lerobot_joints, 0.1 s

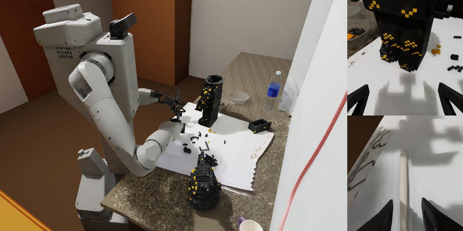R joints -44 -33 90 103 -37 -29 12, 377 138 35, 4 72 -69, 100 -7 -1, 37. L joints -37 5 7 -128 7 24 1, 407 282 121, 92 3 -38, 2 -100 -2, 89. Camera 450 -1053 964, -7 82 -56, 100 9 0
{"right_j1.pos": -44.5, "right_j2.pos": -33.3, "right_j3.pos": 90.0, "right_j4.pos": 103.3, "right_j5.pos": -37.4, "right_j6.pos": -29.1, "right_j7.pos": 12.4, "right_grip.pos": 42, "left_j1.pos": -37.4, "left_j2.pos": 5.5, "left_j3.pos": 7.3, "left_j4.pos": -127.9, "left_j5.pos": 7.2, "left_j6.pos": 23.6, "left_j7.pos": 0.6, "left_grip.pos": 99}

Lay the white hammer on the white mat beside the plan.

{"right_j1.pos": -42.9, "right_j2.pos": -32.3, "right_j3.pos": 89.0, "right_j4.pos": 101.9, "right_j5.pos": -36.0, "right_j6.pos": -29.2, "right_j7.pos": 13.3, "right_grip.pos": 42, "left_j1.pos": -37.4, "left_j2.pos": 5.5, "left_j3.pos": 7.3, "left_j4.pos": -127.9, "left_j5.pos": 7.2, "left_j6.pos": 23.6, "left_j7.pos": 0.6, "left_grip.pos": 99}
